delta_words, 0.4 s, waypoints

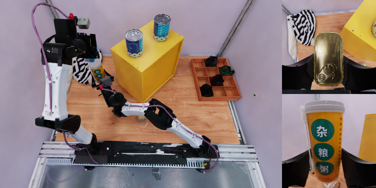R -248 671 536, -39 -52 77, 89 1 45, 66. L -248 518 544, 11 57 82, 99 0 -13, 52. Camera 939, -2 86 51, 100 2 0

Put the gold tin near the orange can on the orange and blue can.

R down 3 away 1 tipaway 0 close 18 L left 1 down 5 away 2 tipaway 0 close 18
